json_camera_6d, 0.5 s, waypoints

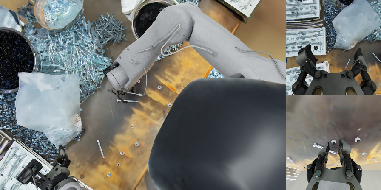R -75 -21 1080, 0 21 98, 81 -58 12, 30. L -338 233 783, -65 -36 67, 61 -77 18, 121. Camera 1071, 0 -21 -98
{"right": {"position": [-0.075, -0.021, 1.080], "rotation": [-0.590, -0.788, 0.175, 0.807, -0.577, 0.124], "gripper": 0.030}, "left": {"position": [-0.338, 0.233, 0.783], "rotation": [-0.453, -0.523, -0.722, 0.610, -0.772, 0.177], "gripper": 0.121}}

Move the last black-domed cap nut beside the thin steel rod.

{"right": {"position": [-0.079, -0.015, 1.058], "rotation": [-0.588, -0.791, 0.168, 0.809, -0.574, 0.126], "gripper": 0.030}, "left": {"position": [-0.338, 0.233, 0.783], "rotation": [-0.453, -0.523, -0.722, 0.610, -0.772, 0.177], "gripper": 0.121}}
